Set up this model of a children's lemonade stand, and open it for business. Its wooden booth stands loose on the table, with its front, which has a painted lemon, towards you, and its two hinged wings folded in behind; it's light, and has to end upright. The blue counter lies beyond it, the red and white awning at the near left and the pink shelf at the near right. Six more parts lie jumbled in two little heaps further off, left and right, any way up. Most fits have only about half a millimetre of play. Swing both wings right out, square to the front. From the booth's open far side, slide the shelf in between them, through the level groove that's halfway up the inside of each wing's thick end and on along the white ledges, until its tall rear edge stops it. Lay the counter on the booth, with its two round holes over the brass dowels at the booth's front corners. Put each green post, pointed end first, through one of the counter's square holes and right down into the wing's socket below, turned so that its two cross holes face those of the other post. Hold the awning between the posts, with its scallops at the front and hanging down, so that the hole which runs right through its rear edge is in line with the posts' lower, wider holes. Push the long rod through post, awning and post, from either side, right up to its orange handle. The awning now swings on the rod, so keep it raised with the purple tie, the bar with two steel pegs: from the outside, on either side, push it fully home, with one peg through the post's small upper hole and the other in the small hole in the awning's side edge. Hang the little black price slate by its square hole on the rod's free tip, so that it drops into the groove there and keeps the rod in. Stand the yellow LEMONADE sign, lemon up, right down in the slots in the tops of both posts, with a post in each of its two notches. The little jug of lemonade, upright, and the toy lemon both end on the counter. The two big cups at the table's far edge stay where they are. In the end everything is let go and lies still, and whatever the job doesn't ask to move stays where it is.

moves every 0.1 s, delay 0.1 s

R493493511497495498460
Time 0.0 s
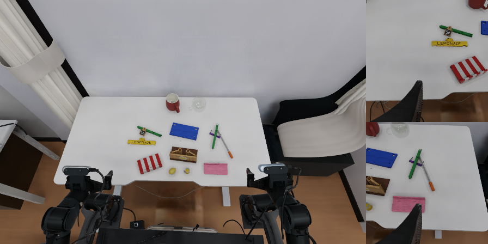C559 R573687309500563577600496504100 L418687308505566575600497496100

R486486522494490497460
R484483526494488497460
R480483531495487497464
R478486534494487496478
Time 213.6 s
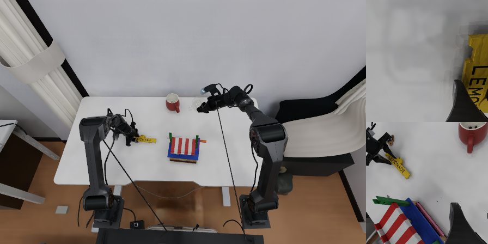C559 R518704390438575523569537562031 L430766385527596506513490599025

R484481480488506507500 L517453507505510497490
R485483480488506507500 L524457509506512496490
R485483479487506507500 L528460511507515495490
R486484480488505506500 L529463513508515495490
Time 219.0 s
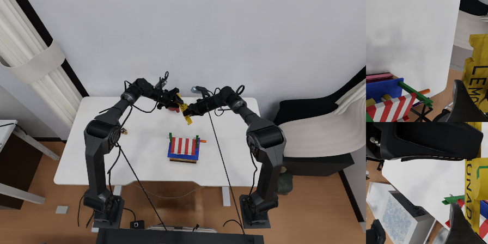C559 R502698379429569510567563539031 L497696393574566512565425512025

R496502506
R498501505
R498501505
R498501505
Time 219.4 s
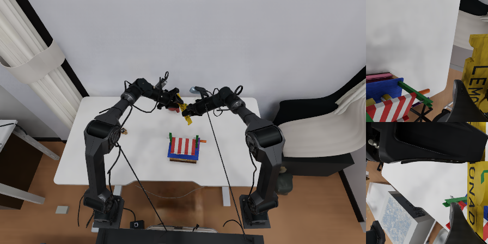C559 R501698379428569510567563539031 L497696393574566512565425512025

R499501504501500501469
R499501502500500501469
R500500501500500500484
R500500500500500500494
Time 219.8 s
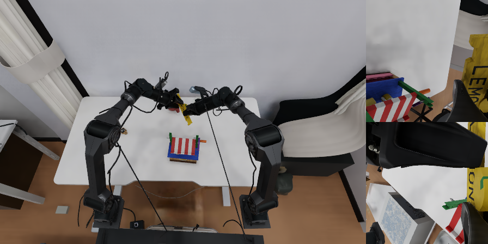C559 R501698380428568511566563540005 L497696393574566512565425513025

hold
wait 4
L501500500501500500524
L501500500501500500524
L501500500500500500519
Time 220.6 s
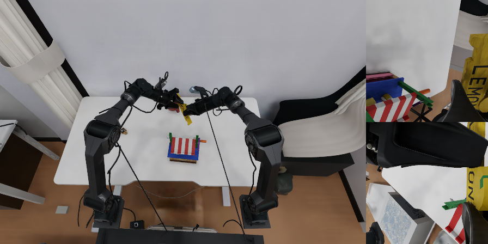C559 R501698380428568511566563540005 L497696392574566512565425511046

hold
L499500502
L499500502
L499500502
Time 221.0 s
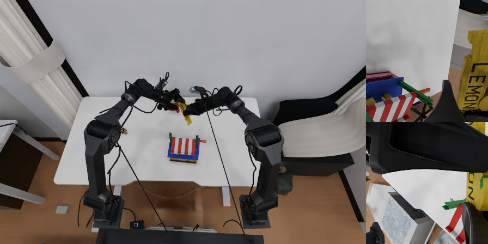C559 R501698380428568511566564540005 L498696392574566512565425512048

L492495501
L487491499
L484488499
L484489498
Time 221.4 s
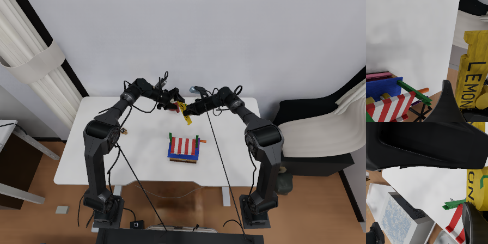C559 R501698380428568511566564540005 L495693393574566513565425512048

L486493497
L487496497
L490497495
L490497496
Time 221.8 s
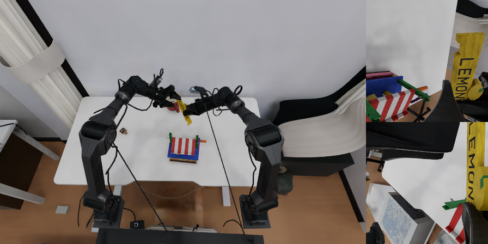C559 R501698380428568511566564540005 L492690393574565514564424513048

L489497496498501502500
L490498497
L492499498
L495499499
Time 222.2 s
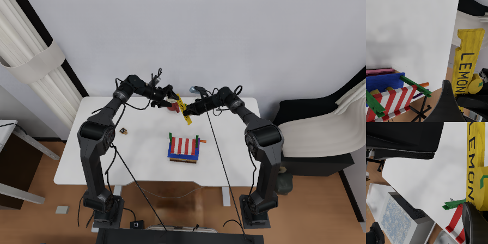C559 R501698380428568511566564540005 L490690392574566512565425514048

L496499499
L496499499
L496499499
L497500499
hold
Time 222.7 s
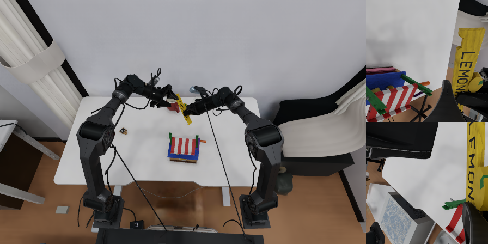C559 R501698380428568511566564540005 L489689392574567512565426514048

hold
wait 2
R501503496503495497496 L489511502500493500500
R502506492505490493496 L479522503500486500500
R503507492506489493496 L479523505501485499500
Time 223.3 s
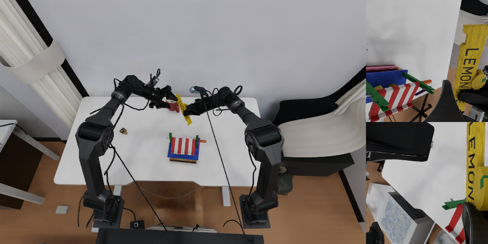C559 R501699379430570510567561544005 L486693390572568515565427519048

R503507491507486492496 L476525509502483500500
R503507490508485491496 L473525509502482501500
R502507491507486492496 L476523507502484501500
R503508491507486491496 L474525507503484503500
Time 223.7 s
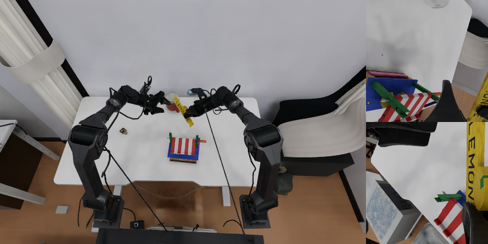C559 R502701377434575506564551557005 L477702391567569528562427529048

R504508491508485491496 L472527506503483504500
R503508491507487492496 L474524506503484504500
R503508491507486491496 L472526506503484506500
R504508491508486491496 L470528506503483508500
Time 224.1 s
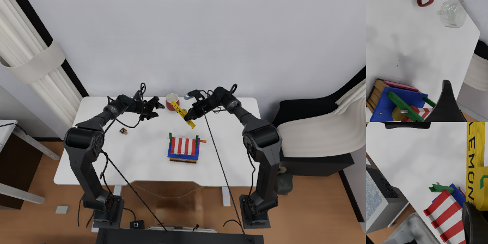C559 R502703374440580504560542568005 L469710392557572540561430538048

R504507492507487492496 L472526506503485507500
R504507491507486491496 L471528505503485509500
R505508490507485491496 L470530504503485510500
R505507490507486491496 L472529504502487510500
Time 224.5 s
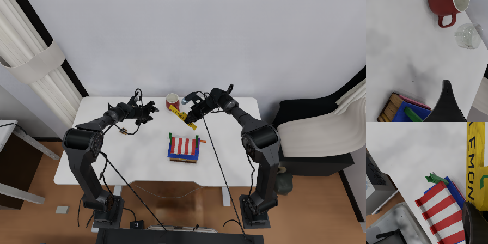C559 R503706372447585502553532579005 L459718393543575550561435545048

R504506492508486491496 L472530503502488511500
R505506492509486491496 L471533502501488513500
R504505493508488492496 L474533500500489512500
R505506492508487492496 L472535499499489513500
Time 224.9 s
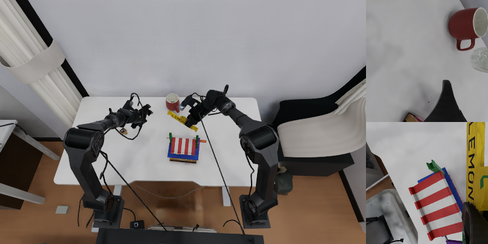C559 R504708369454589501543521587005 L451726394528578557562441551048

R505507492509486491496 L470537499499489515500
R505506494508488492496 L474533499499490513500
R505506494509487491496 L473534498498490515500
R505507494510486490496 L471535498498490517500
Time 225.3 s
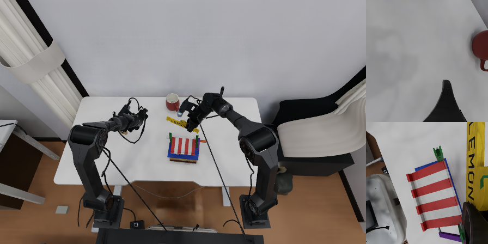C559 R505710366461592502532512594005 L442734395511580559565449557048

R505506495508488492496 L475531497498492515500
R505507495509487492496 L472532497498492517500
R505509494510485491496 L470534498498491520500
R504506496508488492496 L477527498499493516500
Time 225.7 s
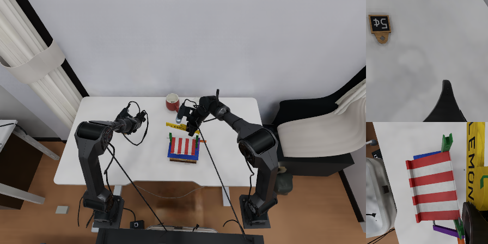C559 R505712364468595504521503598005 L435742395494581559567460562048

R504514498507490494496 L475527499499493517500
R504522499506493495496 L472528500498492519500
R503519500504495496496 L478523500498494515500
R502512501503496497496 L476524498498493517500
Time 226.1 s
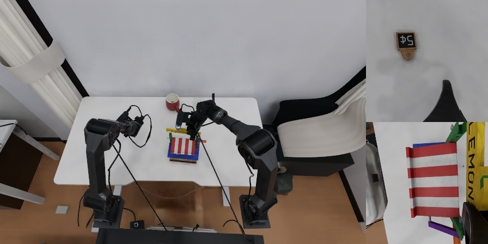C559 R506717363473596506513497599005 L427750396476579557568472568048

R502506501502498498496 L473527498498493519500
R503505501 L478522498498494516500
R503505501 L478521496498494515500
R502503501 L479520497498494515500
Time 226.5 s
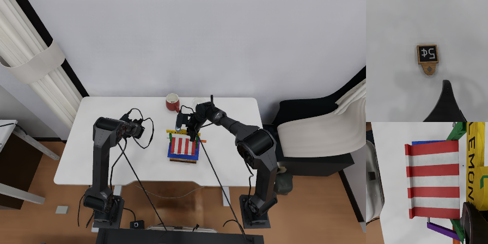C559 R506718363473596507512496599005 L420756396461574554567483572048

R502503501 L479521497498494515500
R501502500 L485515496498496512500
L487513496499496510500
L488512496499497510500
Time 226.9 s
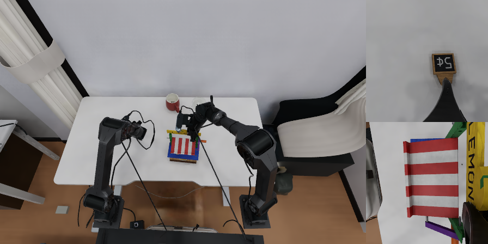C559 R507718363474596508511495599005 L415761396450570551565492575048

L489512496499497510500
L490511495499497509500
L491509496499497508500
L491509496499497508500
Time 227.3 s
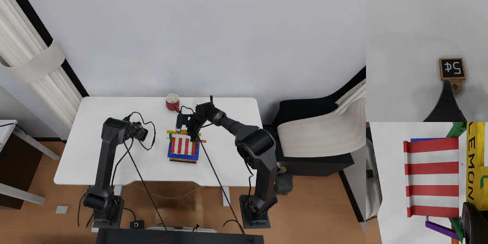C559 R507718363474596507511495599005 L412764397443566550564497577048

L491509496499497508500
L491509495498497507500
L494507495498498506500
L496505495499499504500
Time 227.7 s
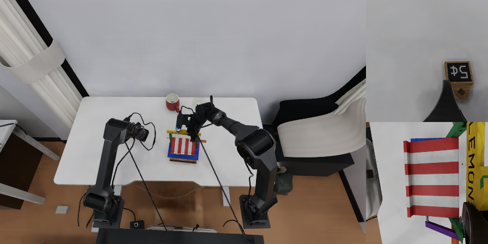C559 R507718363474596507511495599005 L410766397440564548562500578048

L496503495499499504500
L497503495499499503500
L497503495499499503500
L497503495499499503500
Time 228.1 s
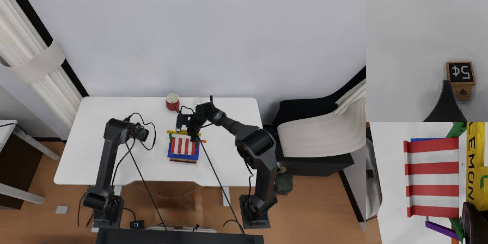C559 R507718363474596507511495599005 L410766397439563548562500578048

L498503496
L499502497
hold
hold
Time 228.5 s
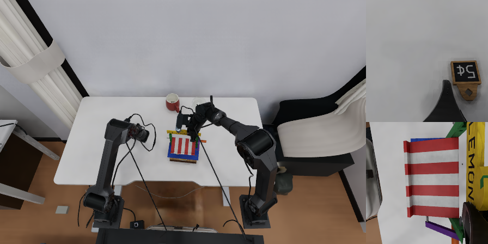C559 R507718363474596507511495599005 L409766396438562548562502578048

hold
L495505504
L491509506
L489510508501500499500
L488509508
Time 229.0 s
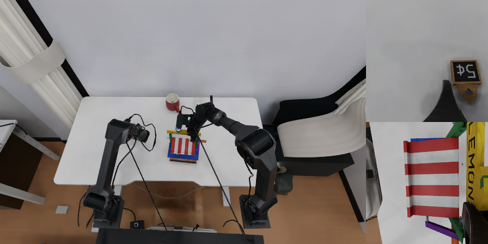C559 R507718363474596507511495599005 L408769397437562547562502579048

L490508508
L493506507
L495506506
L496507506
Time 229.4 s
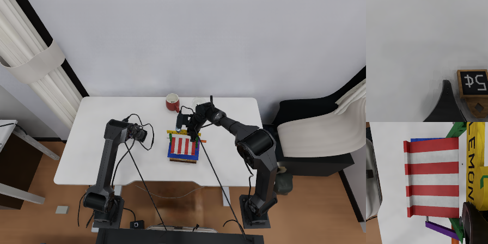C559 R507718363474596507511495599005 L405770398436561547561502579048

L496507506
L497506506
L497506505
L498504504
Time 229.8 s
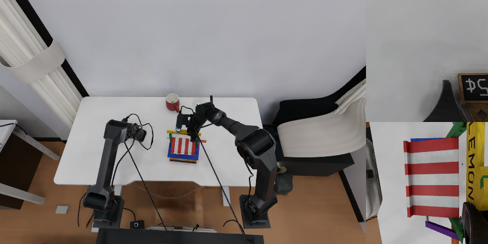C559 R507718363474596507511495599005 L403772399437561547561502579048

L499503503
L500503502
L500503502
L500503502500502499460
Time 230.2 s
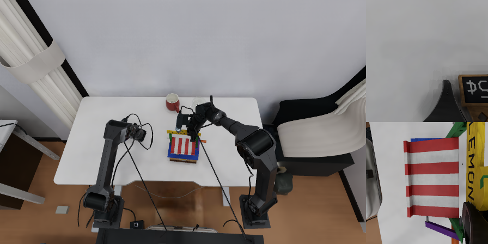C559 R507718363474596507511495599005 L403772400437561548561502579048

L500502502500502499460
L500501501500501499467
L500501500500500499468
L500501499500500499468
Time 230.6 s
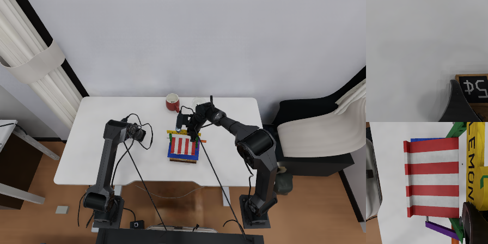C559 R507718363474596507511495599005 L403772400438561549563501578033

L501501499500500499468
hold
hold
hold
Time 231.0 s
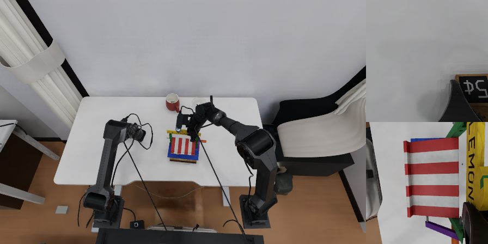C559 R507719363474596507511495599005 L403772400438562549562501578033

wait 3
R500503501500500500509
R500505501
R500504501
R500502500
R499503500
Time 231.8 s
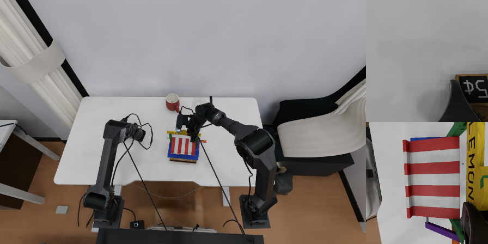C559 R507720363474596507511495599006 L403772400438562549562501578033

R499504500
R499505500
R500505500
R500505500
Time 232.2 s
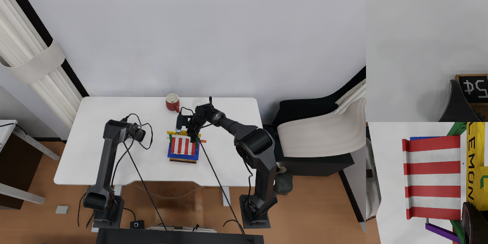C559 R507721363475596507511495599006 L403772400438562549562501578033

R499504501
R499504501
R499504500
R500504501
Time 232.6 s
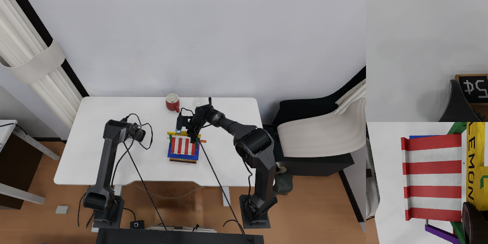C559 R507723363475597508511495599006 L403772400438562549562501578033

R500506501
R500507501
R500507501
R499505501
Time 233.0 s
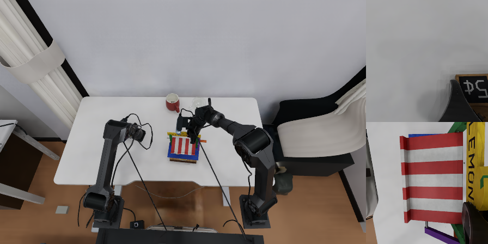C559 R507724363475596508510494599006 L403772400438562549562501578033

R499503500
R500503499
R500503499
R500503499
R500503499
R500502499
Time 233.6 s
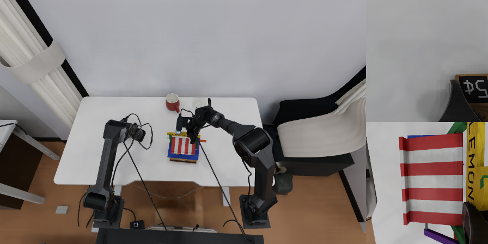C559 R506724364474596508510494599006 L403772400438562549562501578033

R501502499
R501502499
R501502499
R501502499
R501502499
R501502499
R501502499499501500520 L500490499
R500502499499501500520 L501479499
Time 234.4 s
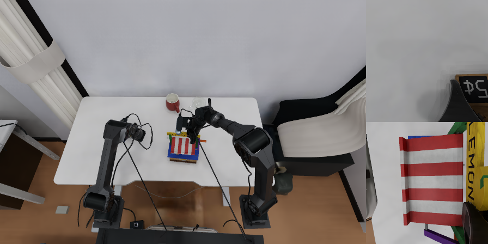C559 R506725363474596507510495599014 L403772400439562549563501578033

R500486501501500500511 L509468497501501494490
R498469504 L515459498504501488490
R511462503 L521463499506500484490
R524460500501500501500 L523472500506500482490
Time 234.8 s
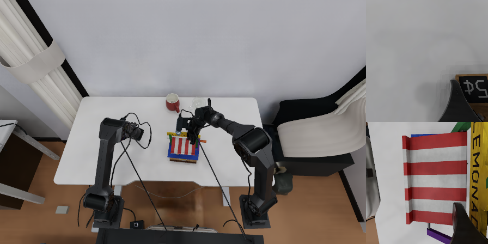C559 R507722363474596506510496599025 L408765396448571548563494578033

R525470500 L517481501505500487490
R532483499 L516484501505500487490
R536493497 L516484501505500486490
R536496498500499500500 L515484502505499487490
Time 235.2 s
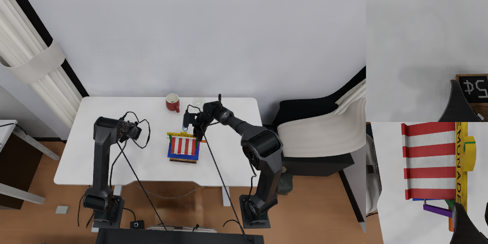C559 R517717362475597506511497599025 L415763393462579548560482578033

R532505499500499500500 L516483502504499487490
R529514499 L516483501504498486490
R526517499500500501500 L514484502504498487490
R521522502501500501495 L515484501503498486490
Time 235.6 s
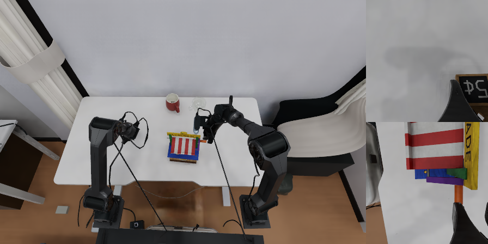C559 R529724360475597503511500599024 L422760389477585547553471580033

R517528503502500501495 L516484501503498486490
R514529503502499501495 L515484501503498487490
R507532503502499501495 L518483500502497484490
R500533504502499501495 L522483499501497482490
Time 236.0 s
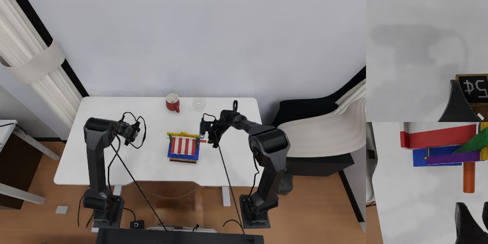C559 R533733359475597502510500599018 L428759387489589545545464582033

R498521504502500500495 L525482497499496479490
R498508504502500500495 L526482496498496479490
R498499504502500501495 L526482495497496479490
R498497504502499501495 L527482495496495479490
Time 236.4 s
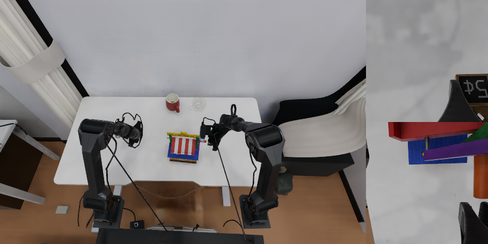C559 R533739360475597503511500599010 L438755382510591540533459585033

R498497503501499500495 L527482496494495480490
R498497502501499500495 L528482496493496481490
R498497502 L528482496492497482490
R499497503 L528481498492498482490
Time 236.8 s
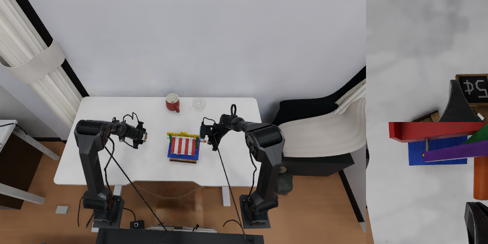C559 R533739360474597503510500599000 L448753376530591529518465592033

R500497503 L528481498491498482490
R500497502 L528482498490499483490
R499498501 L530482496488500484490
R500498501 L530484495486501485490
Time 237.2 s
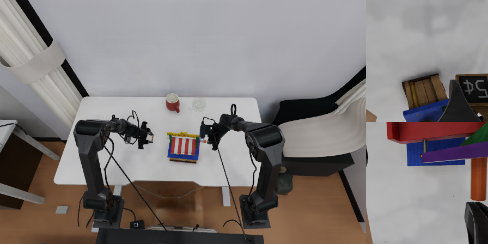C559 R533739360474596503510499599000 L458747372548586516510477597033

L528488494485502487490
L526490494486503490490
L522492495489503492490
L519494498494502496490
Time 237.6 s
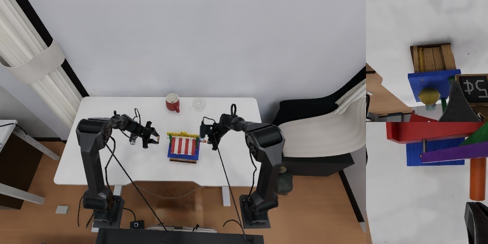C559 R533739361474596504510499599000 L467744368560580499509494599033

L516496502498502498490
L514497505500501499490
L512498506
L511498506501501500490
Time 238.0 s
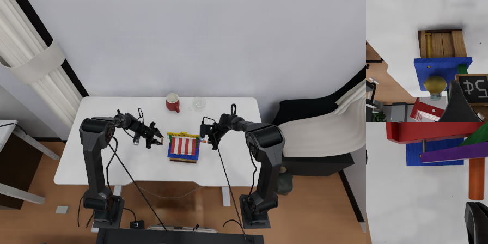C559 R533739361474596504510499599000 L472743366562578494511499599033

L511498507
L511497507501500499490
L509497506
L506498507
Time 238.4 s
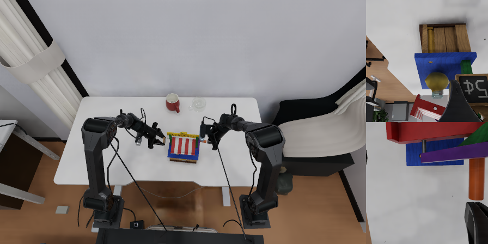C559 R533739361474596504510499599000 L474743365562578492511501599033

L505498508
L504498509
L503498509
L503498509
L503498509
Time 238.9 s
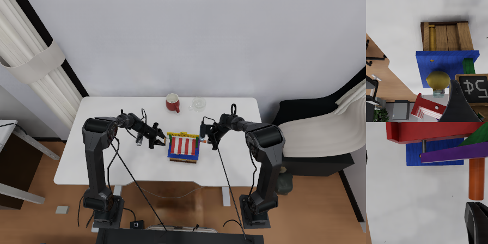C559 R533739361474596504510499599000 L475743366563577493511500599033

L502498507
L501499505
L500500504
L499501503
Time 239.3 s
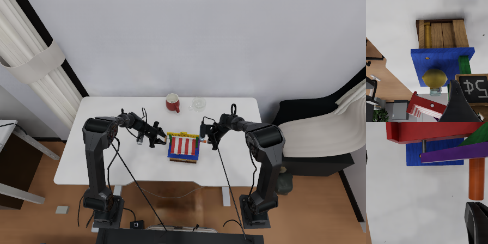C559 R533739361474596504510499599000 L476742367563577493511499599033

L499501502
hold
hold
hold
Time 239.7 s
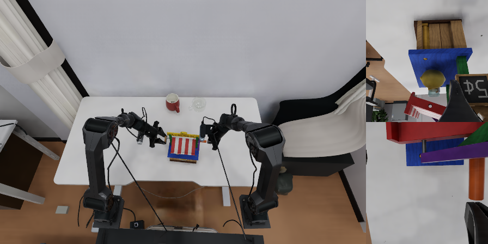C559 R533739361474596504510499599000 L475743367563578494511499599033

hold
R498500500 L501501500500500501490
R497500500 L503501501500500502490
R496499500501501500500 L504501501
R496499500 L504501500
R497500500 L503501499
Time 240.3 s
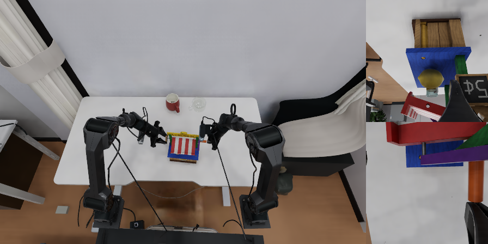C559 R532738361474596504510498599000 L477743368562578495510499599033

L502501499
L502501500
L502501500
L502501499
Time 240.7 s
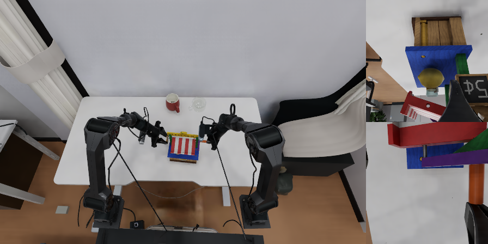C559 R532738361474596504510498599000 L478743368562578495510499599033

L503500499
L503501499
L503500500
L503500499
